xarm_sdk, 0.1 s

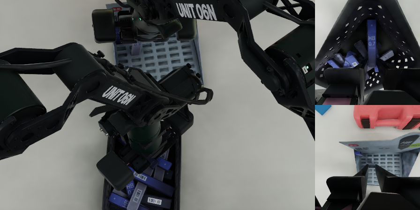R 456 5 116, 38 15 -91, 12 -99 -11, 17. L 221 -12 39, -11 -7 -99, 68 -74 -2, 18. Camera -13 -13 838, 40 -2 -92, -2 -100 1
right.set_servo_cartesian([455.8, 5.4, 116.3, -173.0, -23.0, 4.5])
right.set_gripper_position(182)
left.set_servo_cartesian([221.1, -11.9, 39.1, -178.6, 7.6, 42.7])
left.set_gripper_position(189)

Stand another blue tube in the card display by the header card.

right.set_servo_cartesian([455.8, 5.3, 116.2, -173.0, -23.0, 4.4])
right.set_gripper_position(0)
left.set_gripper_position(0)
